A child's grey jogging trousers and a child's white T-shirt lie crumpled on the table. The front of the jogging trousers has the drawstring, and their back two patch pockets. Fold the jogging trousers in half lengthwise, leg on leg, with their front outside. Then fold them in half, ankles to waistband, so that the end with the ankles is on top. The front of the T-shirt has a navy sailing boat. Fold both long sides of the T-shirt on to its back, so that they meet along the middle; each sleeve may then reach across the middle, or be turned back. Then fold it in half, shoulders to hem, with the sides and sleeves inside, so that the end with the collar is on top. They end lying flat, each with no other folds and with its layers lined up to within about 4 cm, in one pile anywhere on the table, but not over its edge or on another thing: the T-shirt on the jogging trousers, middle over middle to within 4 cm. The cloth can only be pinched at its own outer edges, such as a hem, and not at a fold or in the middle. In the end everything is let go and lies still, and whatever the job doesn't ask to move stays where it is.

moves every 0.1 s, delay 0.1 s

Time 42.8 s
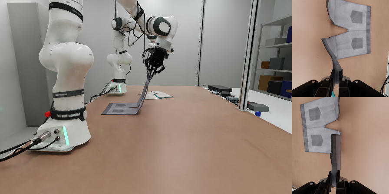C513 R511534506461592500592539499012e450429438 L510531570458591497409458500011e452426643

R575576509500501519490 L588587482504504516490
R572572510500500519490 L583583483502504516490
R568566511500500517490 L578578485501504516490
R548545512501500513490 L554553486500505512490
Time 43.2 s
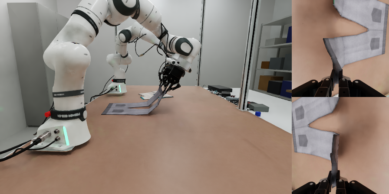C513 R533557505446584500584554498012e473451452 L533556569446584500416446497011e470450620

R539536513501500508490 L543542487499505508490
R533528513502499505490 L536535487498505505490
R525517513502500503490 L528526487498504503490
R520512512 L523522490498503503490
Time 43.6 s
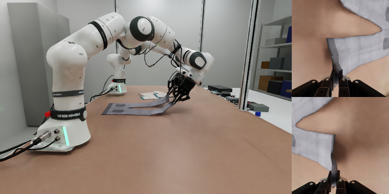C513 R545570506441581499581559499012e487474455 L545567567442581502419442500011e486471619

R511505510 L514516493499502503490
R504500509 L507511494499501503490
R499495509 L502507494499501503490
R496493509500502502490 L499505495499500503490
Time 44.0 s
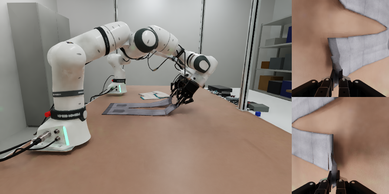C513 R549573506441581499581559501012e490484454 L549570567442581503419442501011e491479620

R495492509500503502490 L498504495498500503490
R494493508500503502490 L498505497498500503490
R495496506500503502490 L500505497
R496498503 L501504498
